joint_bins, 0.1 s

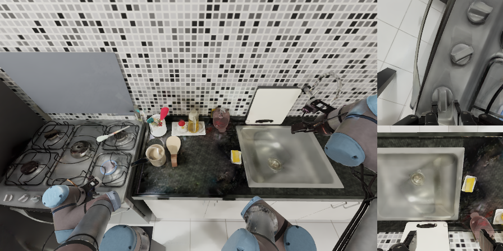R joints 45 -126 111 -95 -71 -41, 373 -397 451, 45 0 -89, 0 100 1, 87. L joints 118 -105 157 -155 -96 94, 204 557 81, 25 0 -97, 88 41 23, 25. Camera -49 71 1006, 63 1 -78, 1 -100 0

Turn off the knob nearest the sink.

128 128 128 128 128 128 254 128 128 128 128 128 128 69
